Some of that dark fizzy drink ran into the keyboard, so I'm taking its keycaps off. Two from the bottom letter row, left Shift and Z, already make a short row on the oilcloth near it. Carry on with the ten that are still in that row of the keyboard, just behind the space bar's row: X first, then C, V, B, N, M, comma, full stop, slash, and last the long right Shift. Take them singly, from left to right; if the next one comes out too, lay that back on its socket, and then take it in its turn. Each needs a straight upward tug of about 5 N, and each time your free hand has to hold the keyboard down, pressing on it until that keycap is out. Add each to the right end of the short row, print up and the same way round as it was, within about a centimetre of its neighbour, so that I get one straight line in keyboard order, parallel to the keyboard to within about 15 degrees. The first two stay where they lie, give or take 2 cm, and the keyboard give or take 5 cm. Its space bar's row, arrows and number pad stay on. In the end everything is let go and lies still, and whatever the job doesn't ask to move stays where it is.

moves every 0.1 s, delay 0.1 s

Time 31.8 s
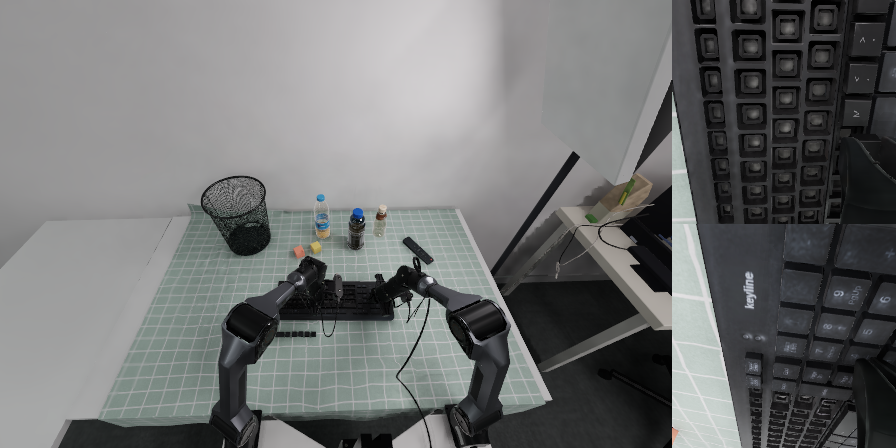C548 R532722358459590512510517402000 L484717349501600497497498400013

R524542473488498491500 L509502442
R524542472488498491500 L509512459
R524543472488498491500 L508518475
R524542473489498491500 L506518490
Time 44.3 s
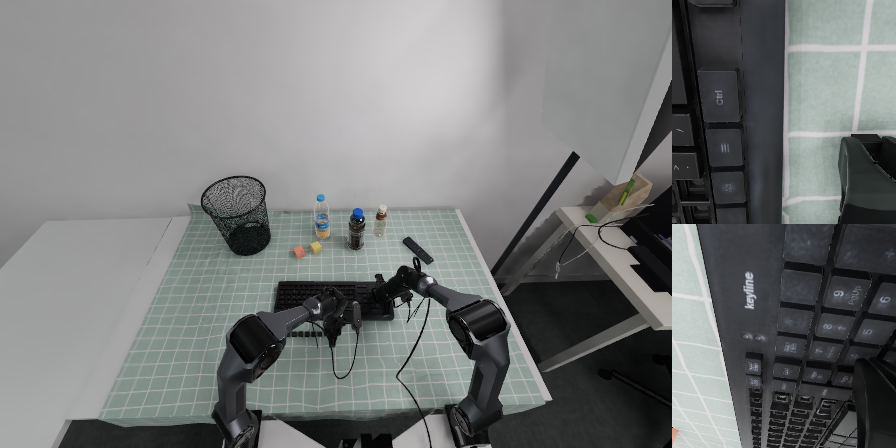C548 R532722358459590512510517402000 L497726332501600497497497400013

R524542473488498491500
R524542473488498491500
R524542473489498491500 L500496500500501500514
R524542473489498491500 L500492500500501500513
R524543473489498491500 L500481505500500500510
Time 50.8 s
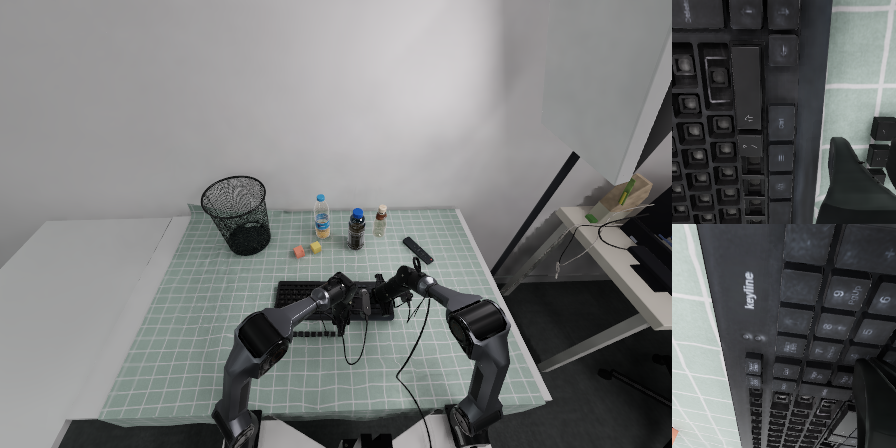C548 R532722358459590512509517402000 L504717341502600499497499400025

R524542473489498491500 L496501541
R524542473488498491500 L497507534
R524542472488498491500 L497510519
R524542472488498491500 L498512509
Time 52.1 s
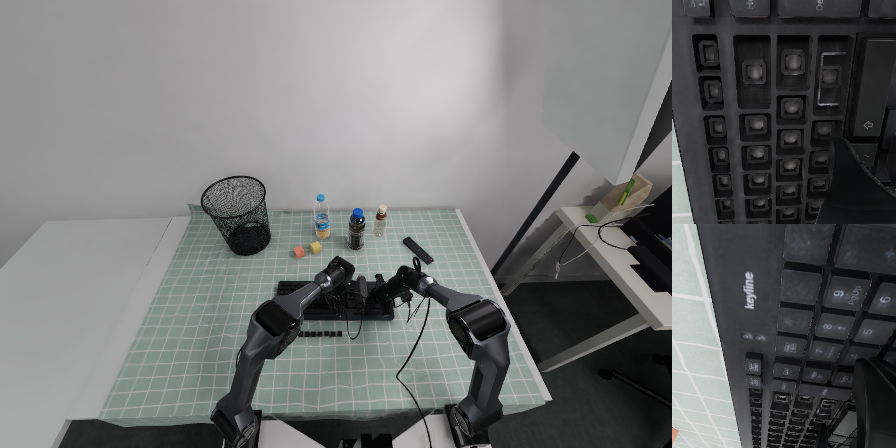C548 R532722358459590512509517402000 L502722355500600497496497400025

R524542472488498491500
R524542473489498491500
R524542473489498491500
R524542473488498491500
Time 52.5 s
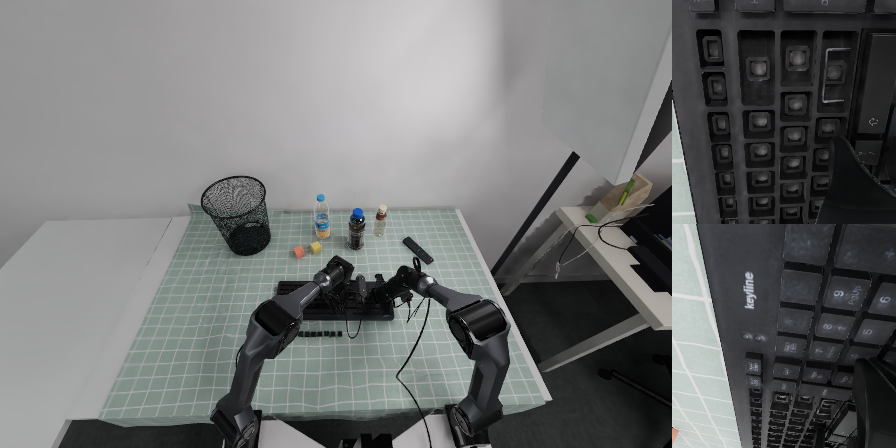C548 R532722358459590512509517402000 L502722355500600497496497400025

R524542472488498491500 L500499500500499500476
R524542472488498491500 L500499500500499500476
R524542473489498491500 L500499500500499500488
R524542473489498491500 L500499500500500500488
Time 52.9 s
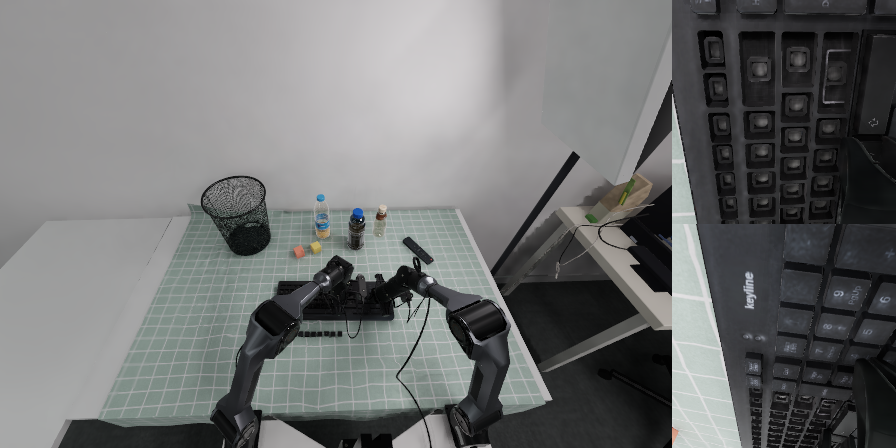C548 R532722358459590512509517402000 L502722355501600497497497400013

R524542473488498491500 L500499500500500500488
R524543472488498491500 L500496500
R524542472488498491500 L500493500
R524542473489498491500 L501486497
R524542472488498491500 L502479494502500499490
R524542472488498491500 L507479475501500500490
R524542472488498491500 L511480456
R524542473489498491500 L514493442
R524542473489498491500 L515507438499501502490
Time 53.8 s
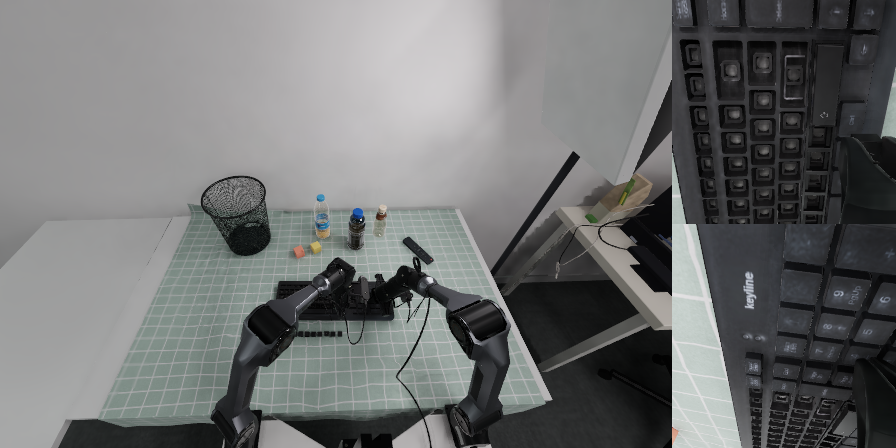C548 R532722358459590512509517402000 L505716344501600497497497400013

R524542473488498491500 L512517456
R524542472488498491500 L509522473
R524542472488498491500 L505521489
R524542473489498491500 L502518496
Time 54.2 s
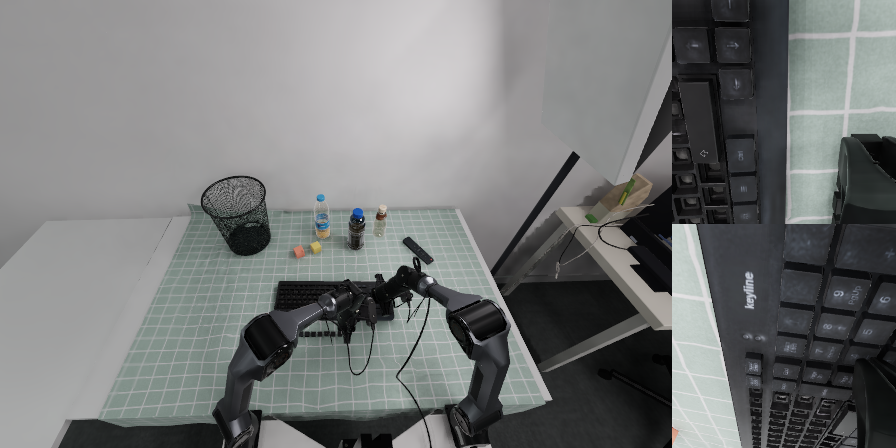C548 R532722358459590512509517402000 L508721333500600496497496400013

R524542473489498491500 L502515499
R524542473488498491500 L501513499
R524543472488498491500 L501509499
R524542472488498491500 L500507498
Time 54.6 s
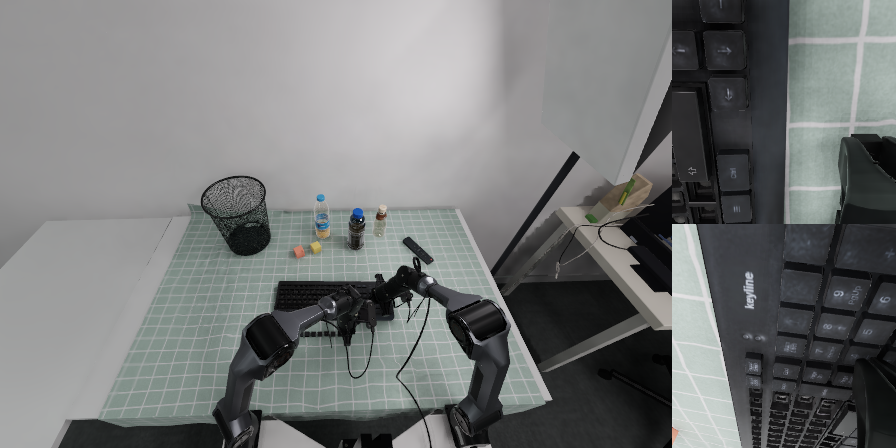C548 R532722358459590512509517402000 L508724333501600497497497400013

R524542473489498491500 L500505498
R524542472488498491500 L500505498
R524543472488498491500 L500504498
R524542472488498491500 L500504499
R524542473488498491500 L500504499
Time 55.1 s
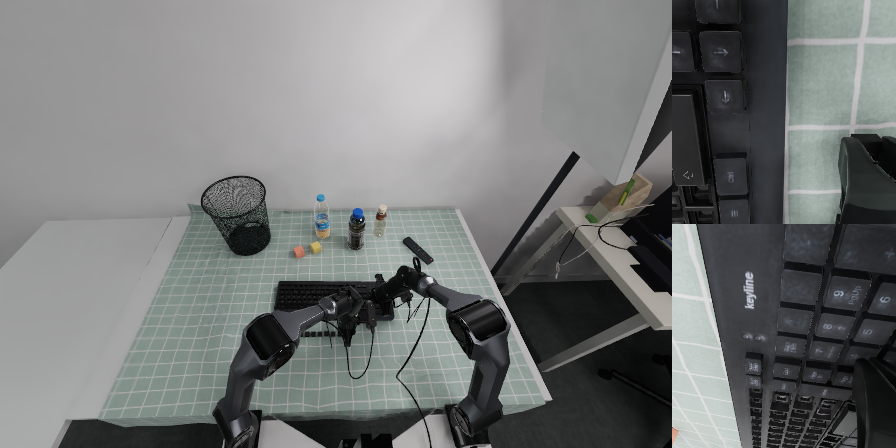C548 R532722358459590512509517402000 L508725332501600497497497400013

R524542473488498491500 L500502500
R524542473489498491500
R524542473489498491500
R524542473489498491500
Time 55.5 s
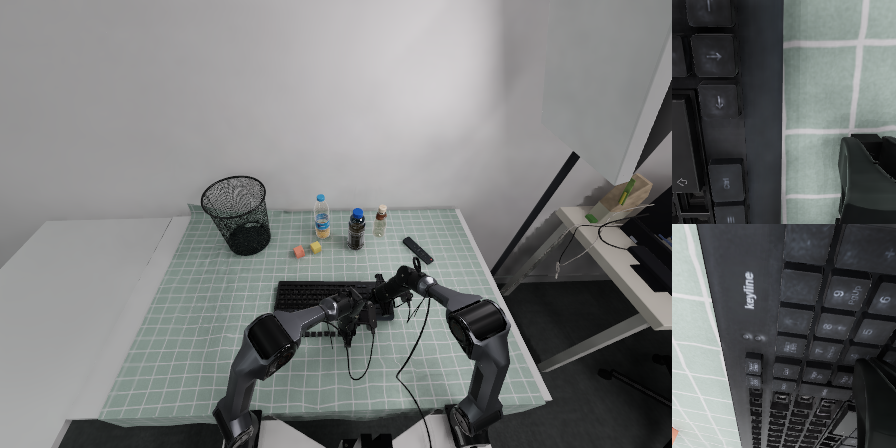C548 R532722358459590512509517402000 L508725332500600497497497400013

R524542472488498491500 L500496500500501500514
R524543472488498491500 L500492500500501500513
R524543472488498491500 L501481505500500499510
R524542472488498491500 L502471510
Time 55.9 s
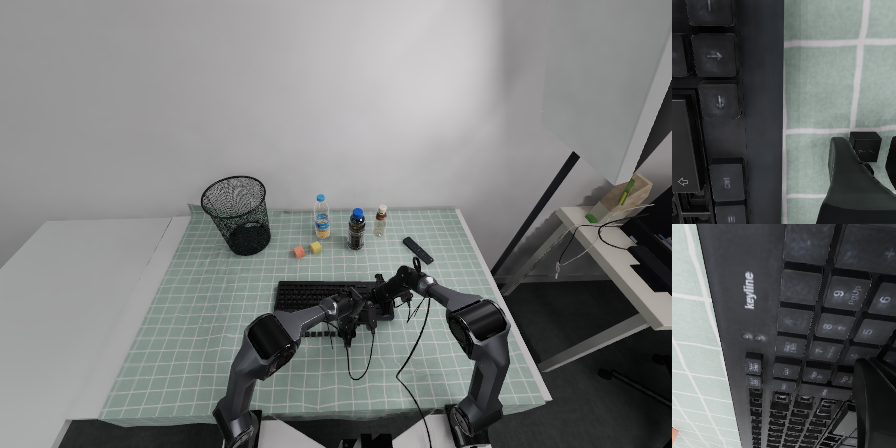C548 R532722358459590512509517402000 L508725332500600497497497400025

R524542472488498491500 L504468525
R524542472488498491500 L505471538
R524542473488498491500 L504481548502500498500
R524542473489498491500 L503491550502500498500
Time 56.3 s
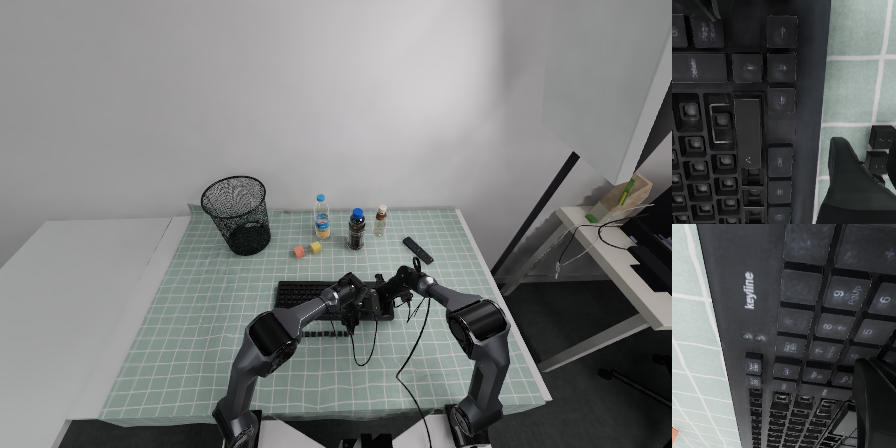C548 R532722358459590512509517402000 L511717341502600499497499400025

R524542473489498491500 L502501542
R524542473489498491500 L502507534501500499500
R524543472488498491500 L499510519499500500500
R524543472488498491500 L498511509498501501500
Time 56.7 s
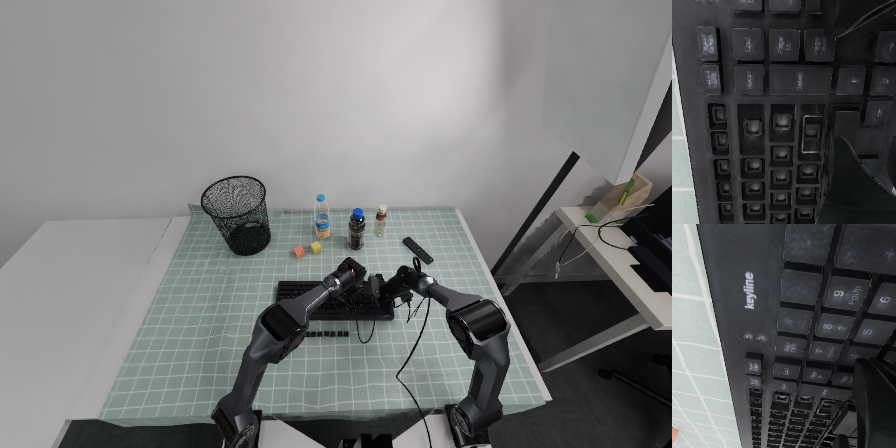C548 R532722358459590512509517402000 L513719354504600501497501400025

R524542472488498491500 L498508504
R524542472488498491500 L499505503499500501500
R524542472488498491500 L499500503
R524542472488498491500 L499498504
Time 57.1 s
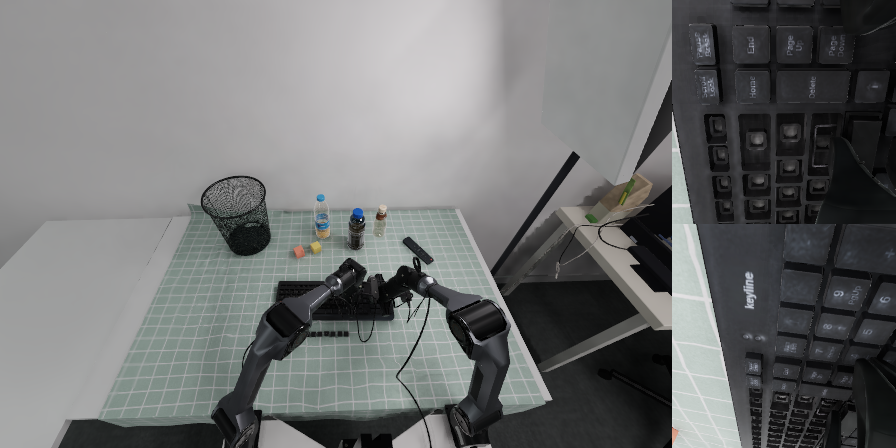C548 R532722358459590512509517402000 L512722354502600499497500400025

R524542473488498491500 L499498503
R524542473489498491500 L499498503
R524542473489498491500 L499498503
R524542473489498491500 L499498503
R524542472488498491500 L499498503
R524542472488498491500 L499498502
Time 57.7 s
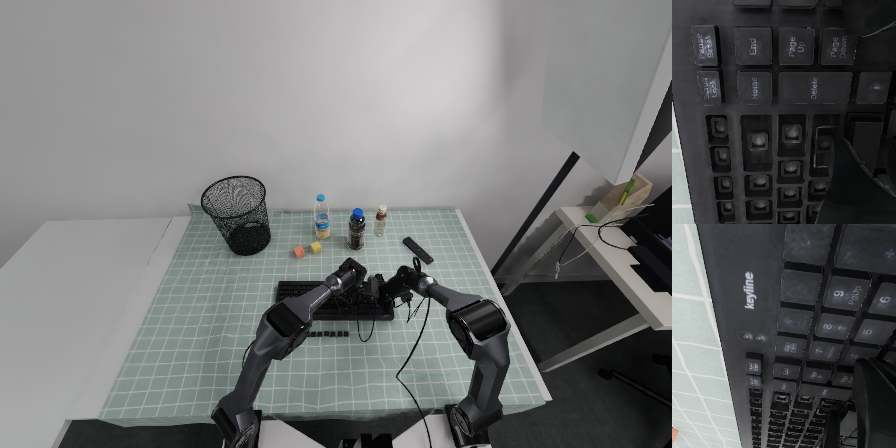C548 R532722358459590512509517402000 L513722355502600500497500400025

R524542472488498491500 L499498501
R524543472488498491500
R524542473488498491500
R524542473488498491500
R524542473488498491500 L499499500499500500476
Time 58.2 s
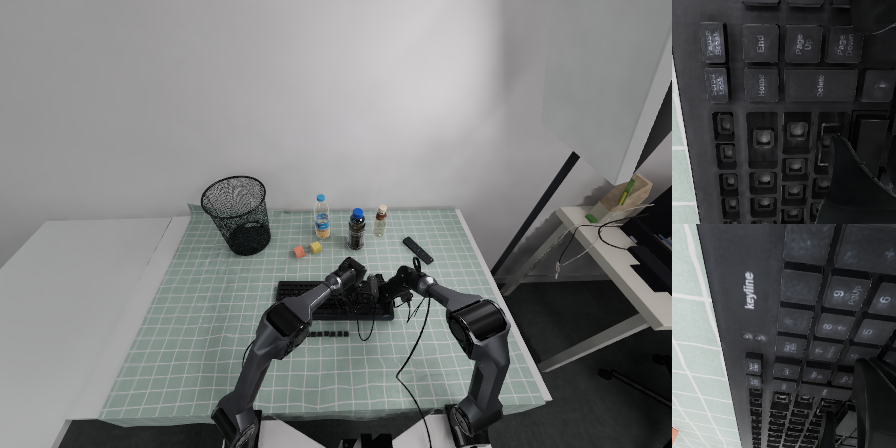C548 R532722358459590512509517402000 L512722355502600500497500400025

R524542473489498491500 L500500500499501500476
R524542473489498491500 L500500500500501500488
R524542473488498491500 L500500500500500500488
R524542472488498491500 L500500500500500500488
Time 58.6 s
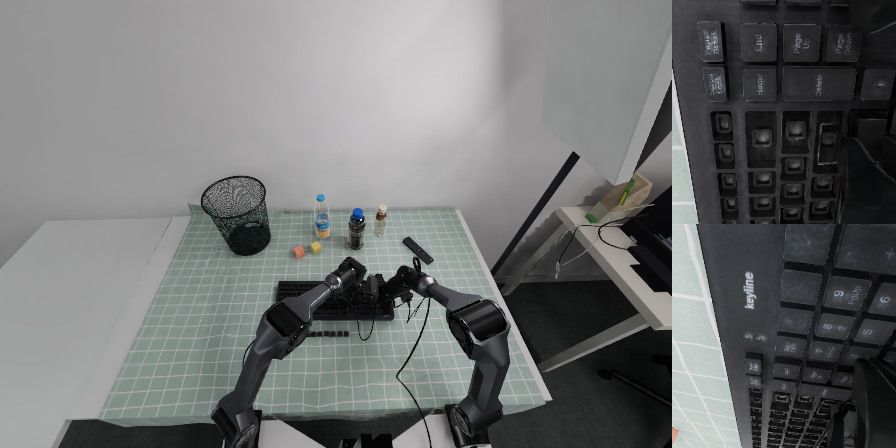C548 R532722358459590512509517402000 L512722355502600499497499400013

R524542472488498491500 L500496500501500499490
R524542473489498491500 L500493500
R524542473489498491500 L501486497502500498490
R524542473488498491500 L502480494503500497490
R524543472488498491500 L507480474501500499490
R524542472488498492500 L512480455499500500490
R524542473488498491500 L517491441498500502490
R524542472488498491500 L519505436497501503490
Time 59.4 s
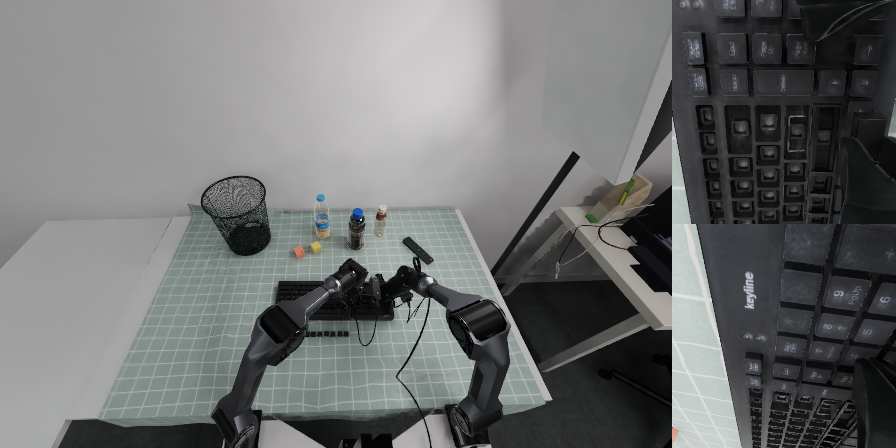C548 R532722358459590512509517402000 L515716346503600500496500400013

R524542473489498491500 L514517451497500503490
R524542473489498491500 L510522468
R524542473488498491500 L507521486
R524543472488498491500 L505519494
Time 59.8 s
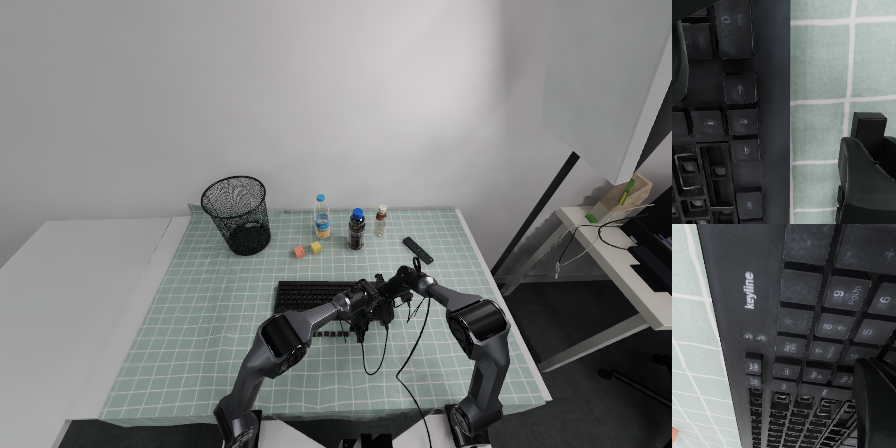C548 R532722358459590512509517402000 L518720333499600496495496400013

R524543472488498491500 L504515496
R524542473489498491500 L503513496
R524542472488498491500 L502509496
R524542472488498491500 L501508495
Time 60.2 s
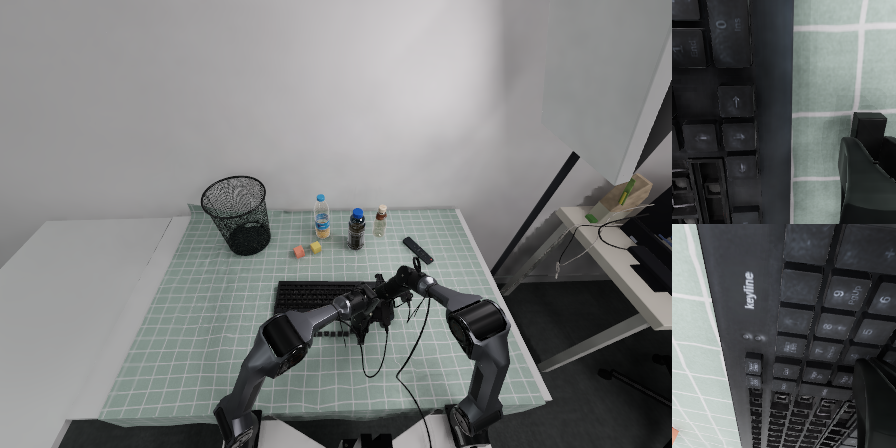C548 R532722358459590512509517402000 L519723333501600498496498400013

R524542472488498491500 L500508495
R524543473488498491500 L500508494
R524542473488498491500 L500507494
R524542473489498491500 L499506495
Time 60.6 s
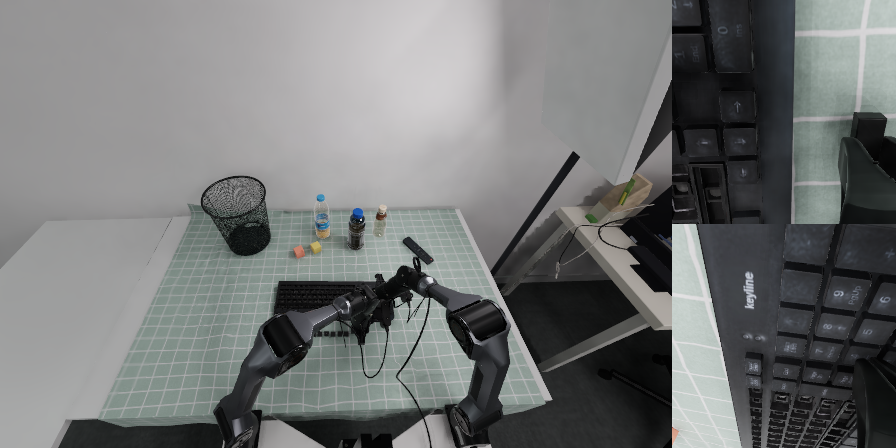C548 R532722358459590512509517402000 L519724333502600498496499400013

R524542473489498491500 L498505496
R524542473489498491500 L498504497
R524542472488498491500 L497504498
R524542472488498491500 L497503498
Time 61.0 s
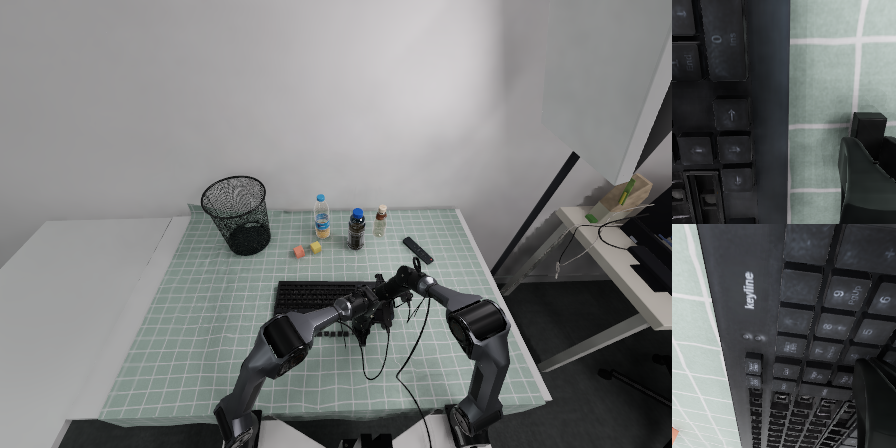C548 R532722358459590512509517402000 L520724333502600499496499400013

R524542472488498491500 L497503499
R516529481488498491500 L497499499499500501528
R508515490488498491500 L497495499499500501528
R502500498489498492500 L496482498499500501521
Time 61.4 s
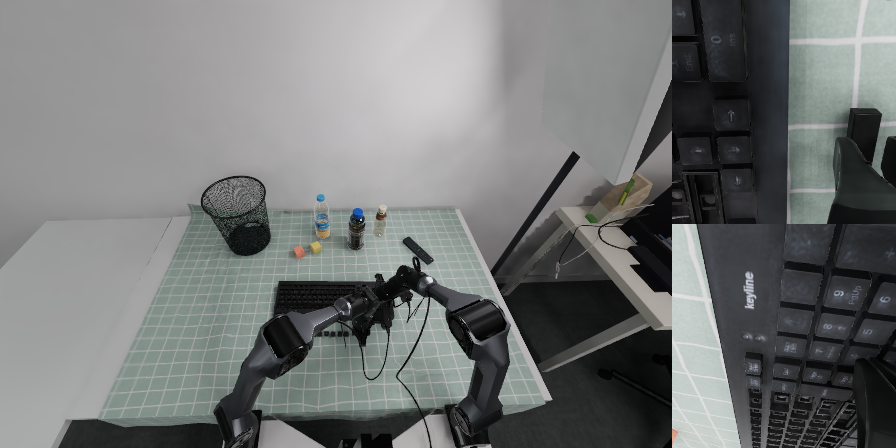C548 R532722358460591510510516402000 L520724333502600499496499400028

R496491504490498493500 L494470497
R499480503493499495540 L491454494501500499500
R503469502497500497540 L491440494504500495500
R510464500499500498528 L493438495506500491500
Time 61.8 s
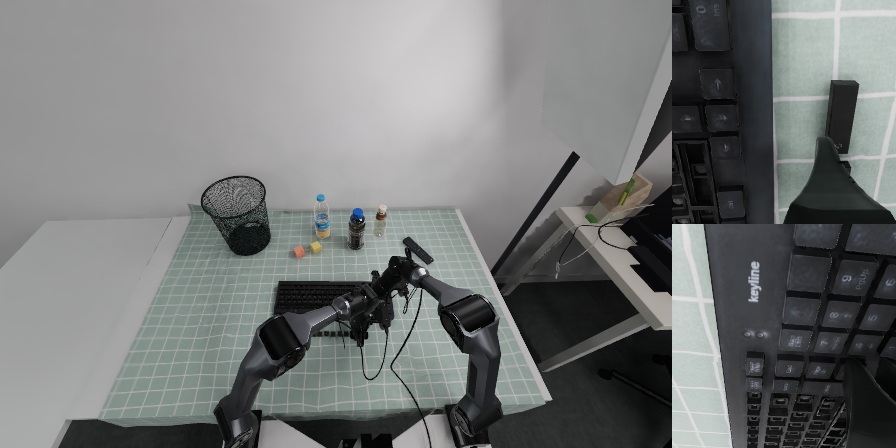C548 R531718359466594499513503401031 L516716330499600496496496400040

R515462500501500499509 L494443495507500490500
R517467501 L495456496507501491500
R517474501 L497464497506501492500
R512484501 L500474499505501494500
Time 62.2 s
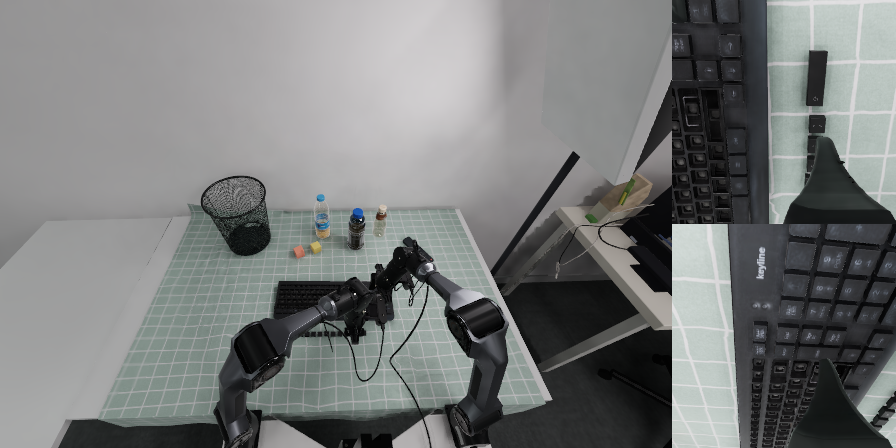C548 R535708359467594498512503401039 L513704328505600501497501400040

R508490501 L503480501504501495500
R505494501 L505484502503501495500
R505494502 L505485502503501496500
R504494502 L505485503503501496500
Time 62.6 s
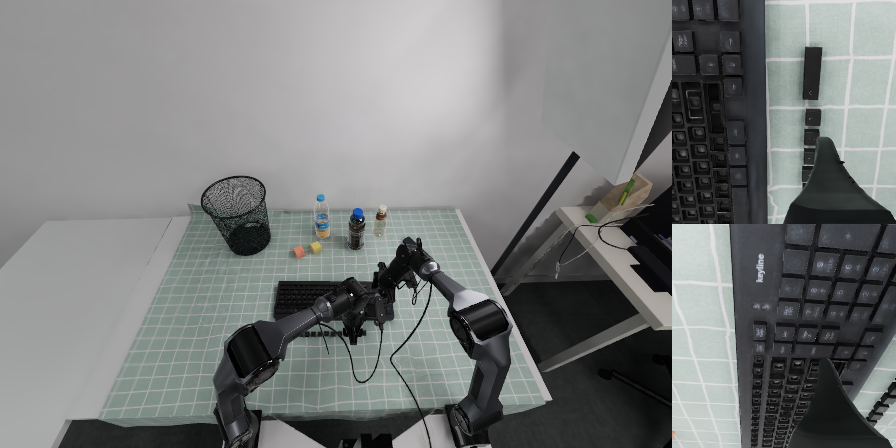C548 R536707359467594498512502401039 L513703327506600502497502400040

R504495502 L504485503503501496500
R503496501 L505487503503500496500
R502498501 L504490502502501497500
L504494502
